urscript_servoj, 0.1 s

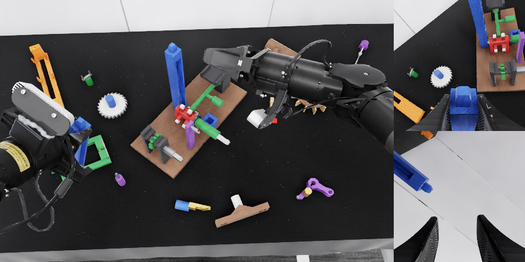R joints 16 85 -62 -84 -42 -57, 355 -41 285, 48 86 -17, -48 42 77, 34. L joints -34 53 -55 13 48 7, 253 188 249, 69 -27 -67, -58 -76 -29, 23. Camera 2 -3 704, 47 0 -88, -4 -100 -2
servoj([0.2772, 1.4758, -1.0874, -1.4622, -0.7402, -0.9924]) # right
rq_move(169) # right
servoj([-0.5926, 0.9257, -0.9610, 0.2226, 0.8423, 0.1307]) # left
rq_move(197) # left

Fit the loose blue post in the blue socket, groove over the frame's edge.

servoj([0.2774, 1.4743, -1.0867, -1.4480, -0.7318, -0.9970]) # right
rq_move(168) # right
servoj([-0.6545, 0.9477, -0.9596, 0.3152, 0.8046, 0.2469]) # left
rq_move(255) # left
